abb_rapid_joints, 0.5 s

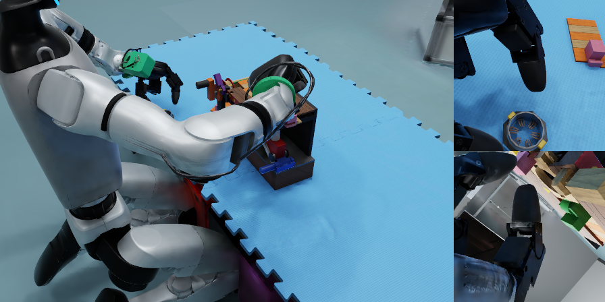R joints -56 -68 67 7 -49 -17 -30, 370 -140 195, 65 -4 -75, 19 98 11, 14, tips 7 75 124, 4 99 117, -42 46 51. L joints -27 71 -75 23 -32 -15 16, 277 231 45, -5 -59 -80, -100 9 -1, 51, tips -8 -58 130, -9 -117 125, -46 -48 60. Camera -94 -681 655, 41 67 -62, 85 -53 0
T_ROB_R: MoveAbsJ [-56.0,-68.5,67.4,7.5,-48.9,-16.8,-30.3], vmax, fine, tool0;
T_ROB_R: g_MoveTo 14.4;
T_ROB_R: Set_thumb [7.4,75.2,123.8];
T_ROB_R: Set_index [4.3,98.8,116.9];
T_ROB_R: Set_middle [-42.2,45.9,51.0];
T_ROB_L: MoveAbsJ [-27.5,70.8,-74.7,22.7,-32.1,-14.9,16.4], vmax, fine, tool0;
T_ROB_L: g_MoveTo 50.8;
T_ROB_L: Set_thumb [-7.6,-57.6,130.2];
T_ROB_L: Set_index [-9.3,-117.0,125.4];
T_ROB_L: Set_middle [-46.1,-47.8,60.0];

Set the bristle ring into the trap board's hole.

T_ROB_R: g_MoveTo 20.9;
T_ROB_R: Set_thumb [7.5,75.6,123.6];
T_ROB_R: Set_index [4.4,98.5,116.8];
T_ROB_R: Set_middle [-42.2,45.9,50.9];
T_ROB_L: MoveAbsJ [-27.0,70.2,-75.4,23.3,-32.0,-14.6,17.0], vmax, fine, tool0;
T_ROB_L: g_MoveTo 48.4;
T_ROB_L: Set_thumb [-7.7,-57.0,130.3];
T_ROB_L: Set_index [-9.2,-116.8,125.4];
